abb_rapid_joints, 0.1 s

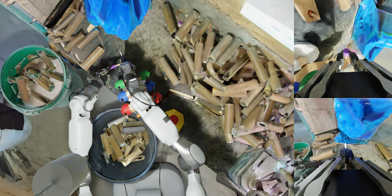R joints -2 91 -28 46 53 -18 18, 839 127 247, 87 32 -37, 35 -94 0, 4. L joints 19 -70 -14 -60 -144 3 -48, 788 188 191, 72 -45 -53, 67 25 70, 15. Camera 518 -3 1321, 8 0 -100, -2 -100 0
T_ROB_R: MoveAbsJ [-2.0,91.0,-28.3,45.6,53.1,-17.6,18.5], vmax, fine, tool0;
T_ROB_R: g_MoveTo 4.0;
T_ROB_L: MoveAbsJ [18.7,-69.9,-13.8,-60.4,-144.1,2.7,-48.4], vmax, fine, tool0;
T_ROB_L: g_MoveTo 15.4;

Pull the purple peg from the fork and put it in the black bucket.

T_ROB_R: g_MoveTo 0.0;
T_ROB_L: MoveAbsJ [19.0,-69.3,-14.1,-60.7,-144.4,2.9,-48.6], vmax, fine, tool0;
T_ROB_L: g_MoveTo 0.0;
